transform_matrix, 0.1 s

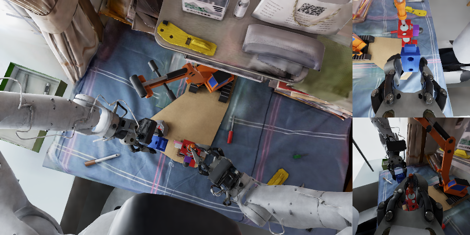R 296 -24 252, 42 91 1, 91 -42 0, 11. L 286 94 167, -4 -84 -55, -100 5 0, 43. Camera 218 8 1192, 16 4 -99, 27 -96 0
right matrix: -0.003 0.909 0.417 0.296 -0.011 -0.417 0.909 -0.024 1.000 -0.002 0.011 0.252; gripper: 0.011
left matrix: -0.027 -0.999 -0.042 0.286 -0.545 0.050 -0.837 0.094 0.838 0.000 -0.546 0.167; gripper: 0.043

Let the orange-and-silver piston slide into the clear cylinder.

right matrix: -0.011 0.909 0.417 0.294 -0.011 -0.417 0.909 -0.023 1.000 0.005 0.014 0.247; gripper: 0.000
left matrix: -0.027 -0.999 -0.042 0.286 -0.545 0.050 -0.837 0.095 0.838 0.001 -0.546 0.167; gripper: 0.000
